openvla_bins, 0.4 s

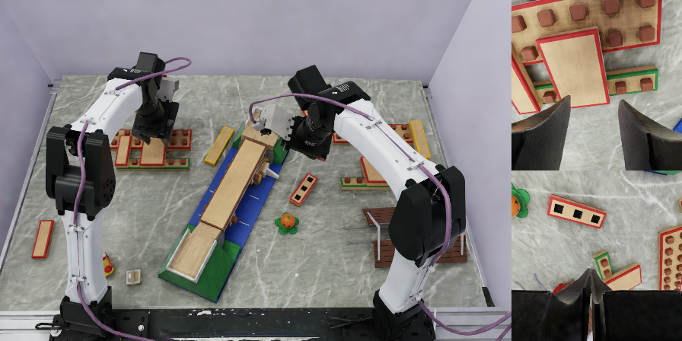R 125 -34 968, -21 30 93, 24 -91 35, 0. L -251 -78 1089, 2 27 96, 98 17 -6, 46. Camera 974, 3 -52 -85

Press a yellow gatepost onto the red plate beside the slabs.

150 131 117 128 139 163 0 173 130 131 126 140 147 135
